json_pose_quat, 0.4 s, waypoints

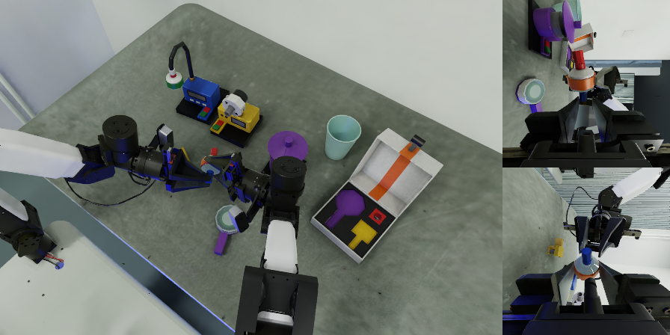R 342 52 160, -9 99 -14, -2 14 99, 42. L 303 39 166, 36 -92 -15, 6 -14 99, 25. Camera 80 -241 821, 40 29 -87, 59 -81 0
{"right": {"position": [0.342, 0.052, 0.160], "rotation": [0.028, 0.036, -0.756, -0.653], "gripper": 0.042}, "left": {"position": [0.303, 0.039, 0.166], "rotation": [0.642, 0.744, 0.142, 0.120], "gripper": 0.025}}

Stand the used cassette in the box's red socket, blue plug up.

{"right": {"position": [0.341, 0.052, 0.162], "rotation": [0.032, 0.041, -0.753, -0.655], "gripper": 0.031}, "left": {"position": [0.296, 0.059, 0.167], "rotation": [0.640, 0.745, 0.147, 0.120], "gripper": 0.026}}
